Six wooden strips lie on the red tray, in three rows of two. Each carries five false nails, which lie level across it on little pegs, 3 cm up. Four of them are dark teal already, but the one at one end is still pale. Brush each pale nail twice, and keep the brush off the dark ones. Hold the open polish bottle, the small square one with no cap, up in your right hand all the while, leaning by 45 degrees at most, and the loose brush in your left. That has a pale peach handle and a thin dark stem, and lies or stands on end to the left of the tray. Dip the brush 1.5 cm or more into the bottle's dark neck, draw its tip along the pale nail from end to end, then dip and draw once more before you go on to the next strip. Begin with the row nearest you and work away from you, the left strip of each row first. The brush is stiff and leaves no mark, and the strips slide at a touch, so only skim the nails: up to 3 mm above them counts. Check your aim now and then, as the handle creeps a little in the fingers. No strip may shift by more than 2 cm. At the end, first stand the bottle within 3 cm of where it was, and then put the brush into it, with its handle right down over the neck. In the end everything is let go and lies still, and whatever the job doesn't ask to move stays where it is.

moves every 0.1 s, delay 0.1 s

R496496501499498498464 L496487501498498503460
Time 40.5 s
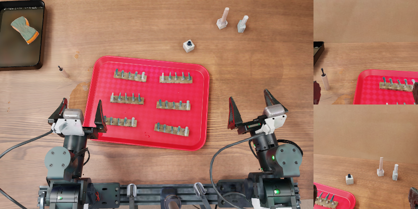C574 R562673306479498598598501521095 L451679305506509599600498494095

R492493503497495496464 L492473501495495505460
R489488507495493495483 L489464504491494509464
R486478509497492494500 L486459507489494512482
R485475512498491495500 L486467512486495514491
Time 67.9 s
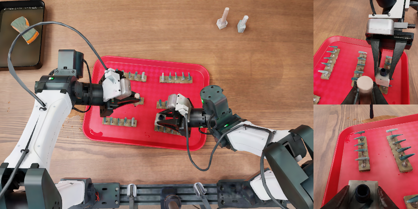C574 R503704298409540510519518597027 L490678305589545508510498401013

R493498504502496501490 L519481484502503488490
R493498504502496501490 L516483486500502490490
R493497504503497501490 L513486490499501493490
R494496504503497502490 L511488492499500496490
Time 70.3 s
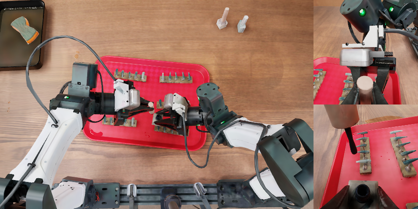C574 R501704298408539507514517597027 L499678299595532503504497400013

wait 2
L504497507500499502490
L508495513500498504490
L510497514499498505490
L508503513497497505490
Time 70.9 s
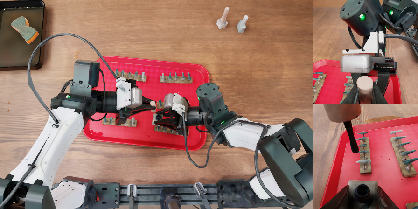C574 R501704298408539507514517597027 L501676300595532502503498400013

L506511510495496505490
L506513508495496505490
L504514503495498504490
L502516500496500503490
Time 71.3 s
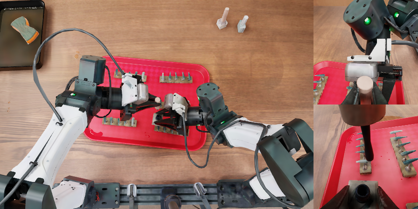C574 R501704298408539507514517597027 L503676302594534503504497400013

L500517498497501502490
L500516497
L500516496498501502490
L500517496497501502490
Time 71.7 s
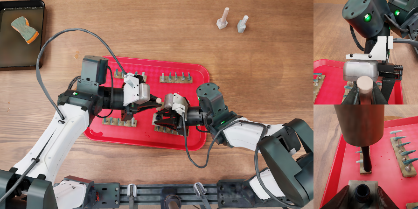C574 R501704298408539507514517597027 L504677302594534501503495400013

L500518497496501502490
L500518497496501502490
L499516496497501502490
L499514496
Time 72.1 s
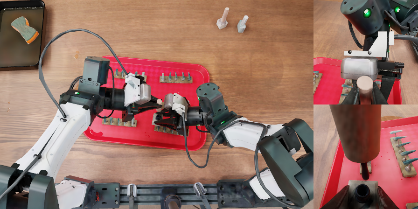C574 R501704298408539507514517597027 L504679301594535500503492400013

L499513497
L499513497
L499512497
L499512497
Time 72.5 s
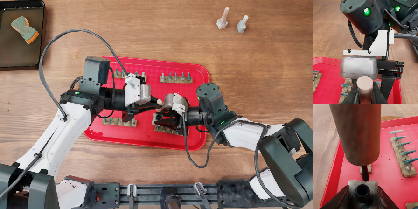C574 R501704298408539507514517597027 L504680301594535500503492400013

L499510497
L499506498
L500503500
hold
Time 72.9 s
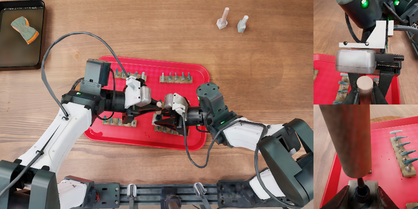C574 R501704298408539507514517597027 L504682300593536499502491400013

hold
hold
hold
L499503501499499500490
L499506502497499501490
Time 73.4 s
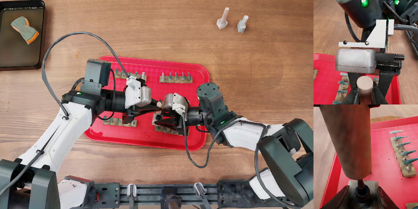C574 R501704298408539507514517597027 L504682300593536498502491400013

L499508503496499501490
L499508504496499501490
L499508504496499501490
L499507503496499501490
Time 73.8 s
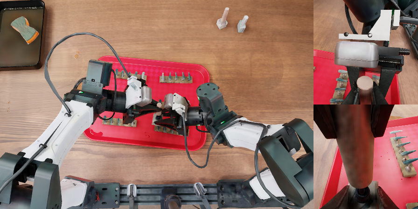C574 R501704298408539507514517597027 L504685301593537497502487401013

L498506503497499501490
L499506502497499501490
L499506502497499501490
L500507501497500501490
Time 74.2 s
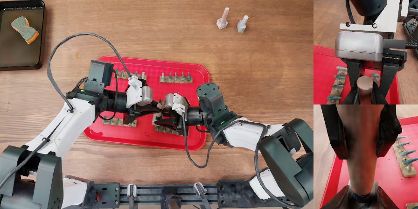C574 R501704298408539507514517597027 L504687301593537496502484401013

L500505501
L499502501
hold
hold
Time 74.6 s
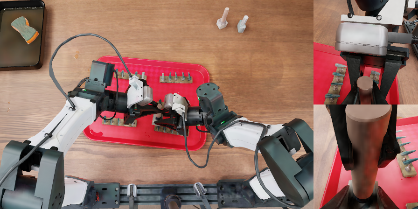C574 R501704298408539507514517597027 L504689301592538495502481402013

hold
L499489500504499499490
L499479500508499498490
L499472499511499497490
